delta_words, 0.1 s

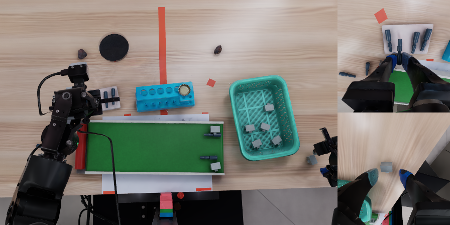R 409 816 7, 0 100 0, 34 0 -94, 40. L -194 801 155, -3 98 17, 99 0 15, 9. Camera 856, 1 99 17, 100 -1 0

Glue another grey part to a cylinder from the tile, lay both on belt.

R away 1 ccw 1 open 1 L left 10 up 16 near 18 tipaway 1 ccw 4 close 9
